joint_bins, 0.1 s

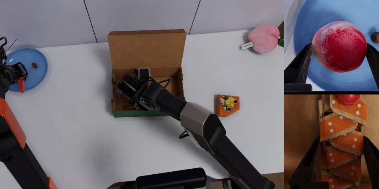R joints 48 142 -131 58 -21 50, 380 11 25, 46 0 -89, -9 -100 -4, 57. L joints 16 131 -107 28 3 -6, 516 497 48, 51 23 -83, 41 -91 0, 75. Camera 74 50 870, 34 -4 -94, -11 -99 0

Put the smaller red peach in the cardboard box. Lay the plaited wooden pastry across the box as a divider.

128 128 128 128 128 128 132 128 128 128 128 128 128 184
